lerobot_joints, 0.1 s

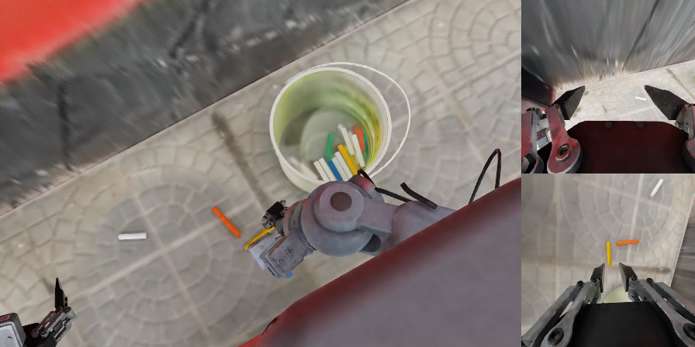R joints -79 69 -11 109 -70 -29 -63, 205 -23 96, 17 21 -96, 96 18 21, 27. L joints 118 -61 -49 -113 -24 6 15, 301 345 233, 80 -19 -57, -24 -97 -2, 101. Camera 115 48 1203, 17 -9 -98, -49 -87 0
{"right_j1.pos": -78.9, "right_j2.pos": 68.6, "right_j3.pos": -10.8, "right_j4.pos": 109.3, "right_j5.pos": -70.1, "right_j6.pos": -28.7, "right_j7.pos": -63.0, "right_grip.pos": 27, "left_j1.pos": 118.3, "left_j2.pos": -61.1, "left_j3.pos": -48.6, "left_j4.pos": -113.0, "left_j5.pos": -24.0, "left_j6.pos": 5.7, "left_j7.pos": 15.2, "left_grip.pos": 100}

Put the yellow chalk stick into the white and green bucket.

{"right_j1.pos": -79.2, "right_j2.pos": 69.2, "right_j3.pos": -10.2, "right_j4.pos": 108.1, "right_j5.pos": -70.3, "right_j6.pos": -28.3, "right_j7.pos": -62.8, "right_grip.pos": 26, "left_j1.pos": 118.3, "left_j2.pos": -61.1, "left_j3.pos": -48.6, "left_j4.pos": -113.0, "left_j5.pos": -24.0, "left_j6.pos": 5.7, "left_j7.pos": 15.2, "left_grip.pos": 100}
